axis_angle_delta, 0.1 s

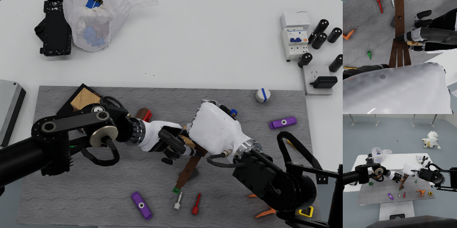R 383 -77 263, 14 6 -99, 47 87 12, 48, tips -56 107 187, -62 176 204, -63 120 151, -83 124 141, -103 129 132. L 356 -56 219, -29 -96 -3, 56 -15 -81, 25, tips 36 114 188, 39 176 198, 43 127 147, 64 131 139, 85 135 132. Camera 150 3 977, 36 1 -93, 2 -100 0

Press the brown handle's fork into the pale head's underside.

right position: -0.1 0.1 -1.0; rotation: -0.40 0.86 0.31 0.6; gripper: 5.3; thumb: 0.0 0.0 0.0; index: 0.0 0.0 0.0
left position: 0.0 -0.2 0.1; rotation: -0.86 -0.29 -0.43 0.4; gripper: 0.0; thumb: 0.0 0.0 0.0; index: 0.0 -0.1 0.0
